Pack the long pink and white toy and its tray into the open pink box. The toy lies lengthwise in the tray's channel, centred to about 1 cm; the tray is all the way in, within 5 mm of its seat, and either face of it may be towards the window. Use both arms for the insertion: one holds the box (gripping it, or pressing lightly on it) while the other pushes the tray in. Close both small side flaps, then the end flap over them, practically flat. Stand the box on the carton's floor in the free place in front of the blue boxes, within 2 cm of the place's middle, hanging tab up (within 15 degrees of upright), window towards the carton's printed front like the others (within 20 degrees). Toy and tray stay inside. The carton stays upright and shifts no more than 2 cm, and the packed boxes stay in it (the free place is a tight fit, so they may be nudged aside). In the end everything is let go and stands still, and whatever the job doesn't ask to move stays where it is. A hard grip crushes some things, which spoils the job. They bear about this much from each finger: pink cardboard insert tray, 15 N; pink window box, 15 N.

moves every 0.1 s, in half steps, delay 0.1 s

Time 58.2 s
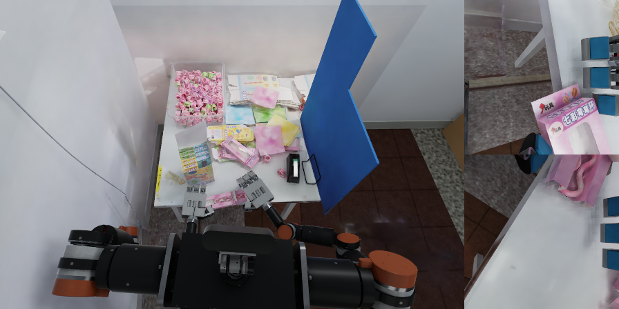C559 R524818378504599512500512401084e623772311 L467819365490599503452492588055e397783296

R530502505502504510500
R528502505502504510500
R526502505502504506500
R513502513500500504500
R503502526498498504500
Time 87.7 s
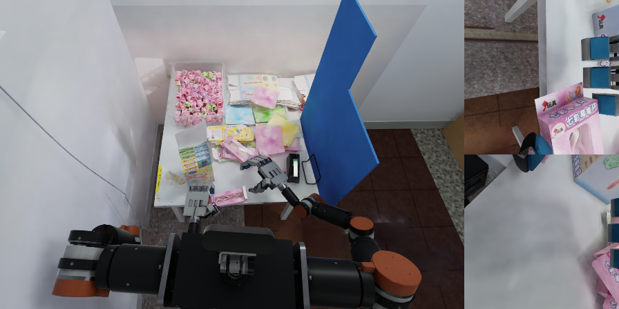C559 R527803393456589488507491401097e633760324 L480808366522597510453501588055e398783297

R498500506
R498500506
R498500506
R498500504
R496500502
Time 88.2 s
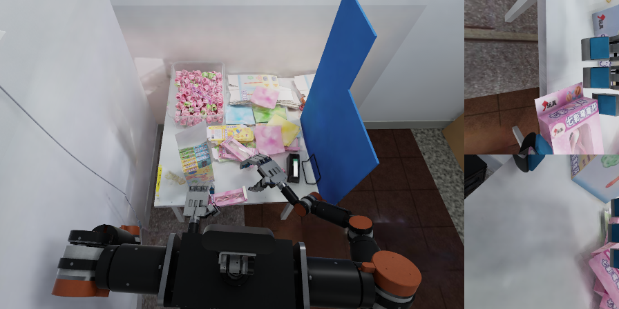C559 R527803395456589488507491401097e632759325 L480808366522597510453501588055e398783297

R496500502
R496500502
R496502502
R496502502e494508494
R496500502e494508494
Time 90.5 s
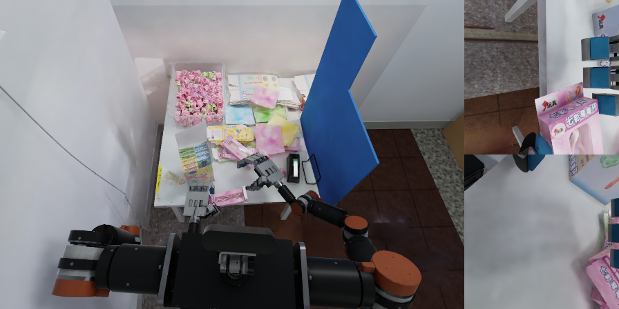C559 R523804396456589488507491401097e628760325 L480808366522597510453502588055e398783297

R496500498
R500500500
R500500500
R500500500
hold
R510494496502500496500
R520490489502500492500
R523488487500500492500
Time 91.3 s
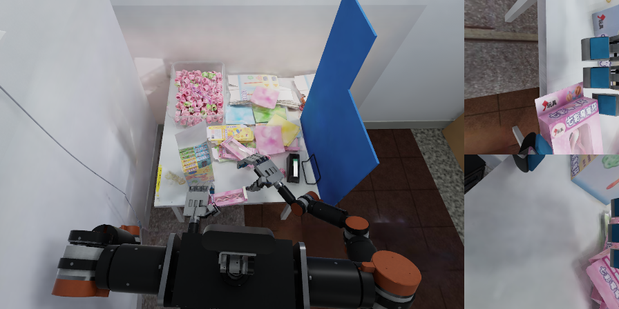C559 R524803395458590489507492401097e630760324 L480808366522597510453502588055e398783297

R518492491500498494500
R509468480501498486500
R507444466505500476500
R485440471502500490500
R465448482
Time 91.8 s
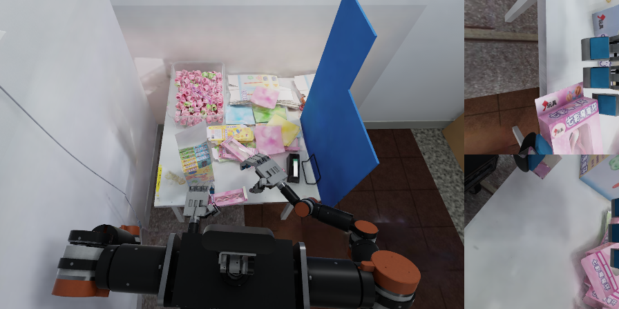C559 R527795389472596492507493400097e636762321 L480808366522597510453502588055e398783297

R464472490
R468494493
R472502495
R472502495
R472502495
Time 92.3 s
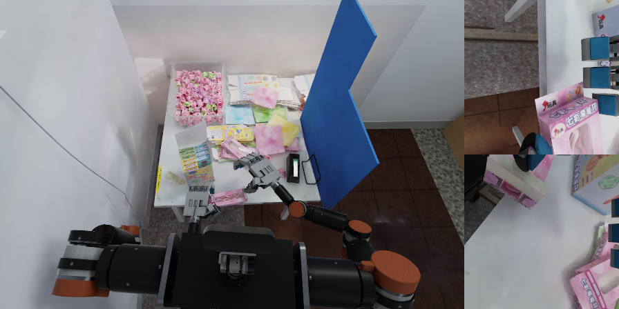C559 R518790387471595491507493401098e630763322 L480808366522597510453502588055e398783297

R476502495
R482510495
R486520497
R486526497
R492516498
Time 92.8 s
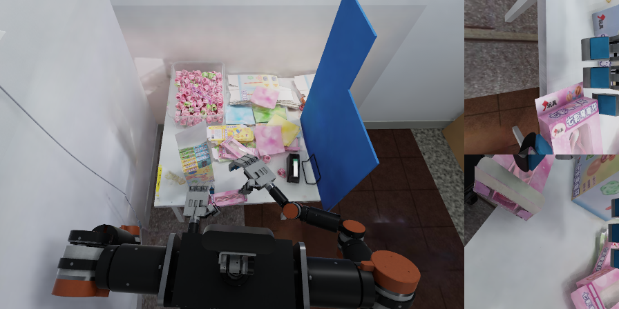C559 R513793386471595491507492401098e626764322 L480808366522597510453502588055e398783297

R508508502
R522506505
R528508507
R520506505
R520502503
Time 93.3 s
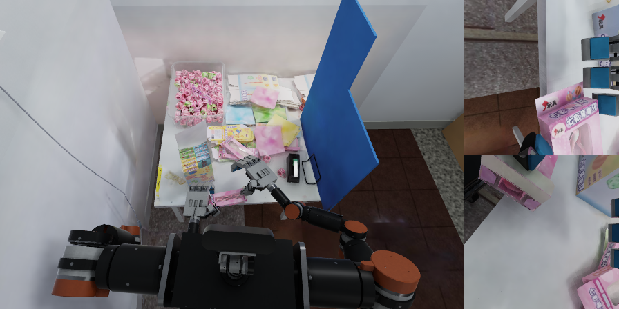C559 R516796387471595491507492401098e628764321 L480808366522597510453502588055e398783297

R526500503
R530500507
R526500507
R522506505
R520510505
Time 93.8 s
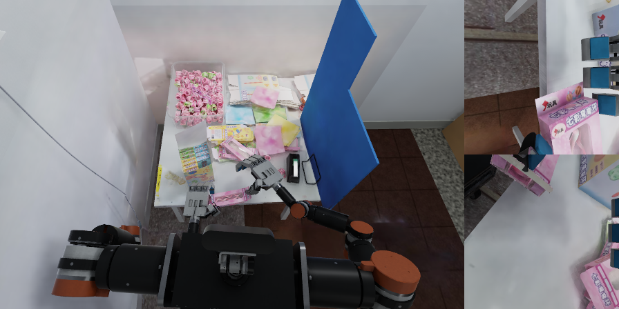C559 R523796388471595491507492401098e633763321 L480808366522597510453502588055e398783297

R518510505
R516510503
R512508501
R508510502
R506512502
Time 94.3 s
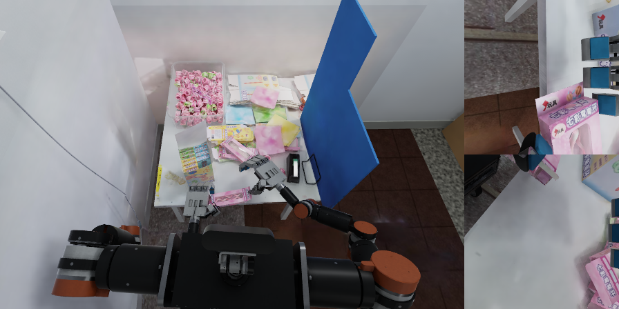C559 R526798388471595491507492401098e636762321 L480808366522597510453502588055e398783297

R504512502
R504512502
R504510500
R504510500
R502508502
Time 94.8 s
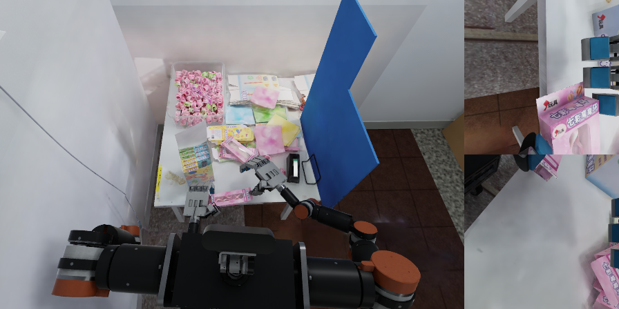C559 R527801388471595491507493401098e636762321 L480808366522597510453502588055e398783297

R500506502
R500506500
R500506498
R500506500
R498506500
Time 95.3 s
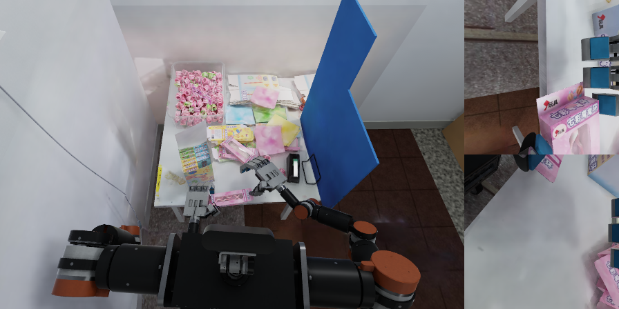C559 R528803389471595491507492401098e636762321 L480808366522597510453502588055e398783297

R498506500
R498506500
R500504500
R500504500
R500506500
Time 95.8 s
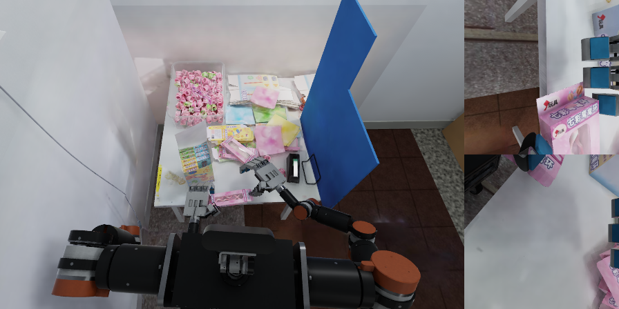C559 R527804389471595491507493401098e635762321 L480808366522597510453502588055e398783297

R500504500
R498502500
R496502498
R496504498
R496504500
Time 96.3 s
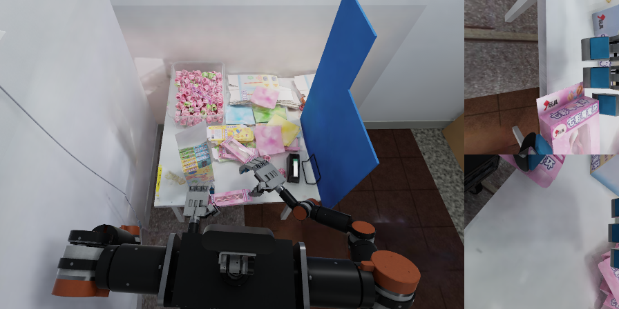C559 R527805388471595491507493401098e635763321 L480808366522597510453502588055e398783297

hold
hold
hold
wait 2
R508502500498500504500
R516504501498500508500
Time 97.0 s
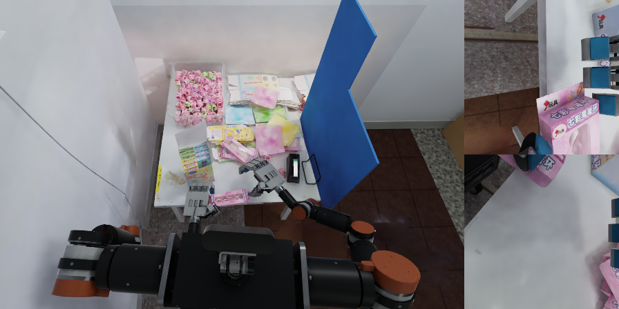C559 R527805388470595490507492401098e634763321 L480808366522597510453502588055e398783297

R520504505500500506500
R516504505500500504500
R508508504
R504512500
R502512500
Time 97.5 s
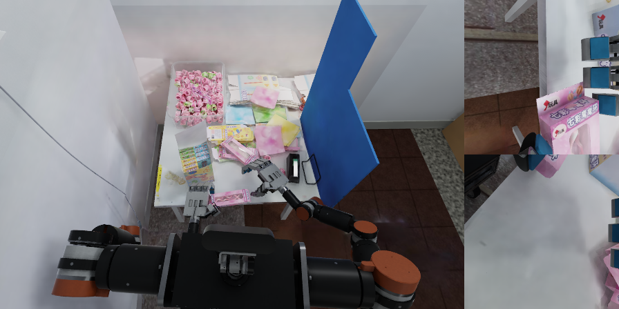C559 R530806389466594490507492401098e637762321 L480808366522597510453502588055e398783297

R500512500
R500510500
R500508500
R496504500
R494502498
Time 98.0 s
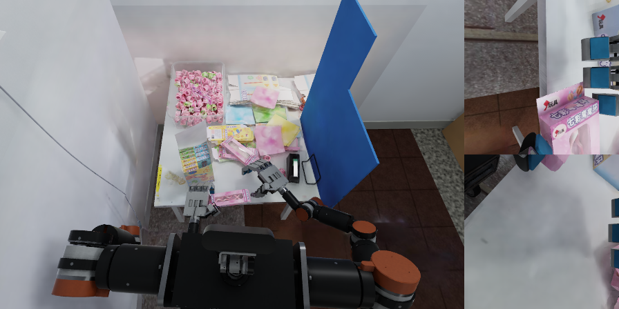C559 R530809389466594490507492401098e636762321 L480808366522597510453502588055e398783297

R494500498
R494500498
R494500500
R496500500
R496500498
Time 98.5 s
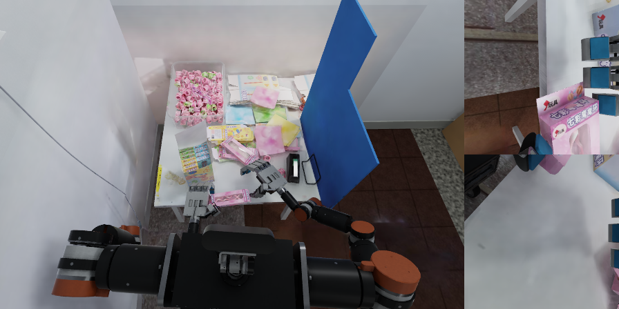C559 R528809389466594490508492401098e634762321 L480808366522597510453502588055e398783297

R496500498
R496500500
R496500500
R496498500
R496498500
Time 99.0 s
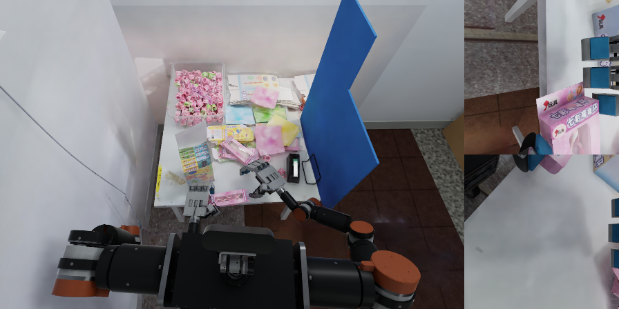C559 R527809388466594490508492401098e634763321 L480808366522597510453502588055e398783297

R494498498
R494500498
R496500500
hold
hold
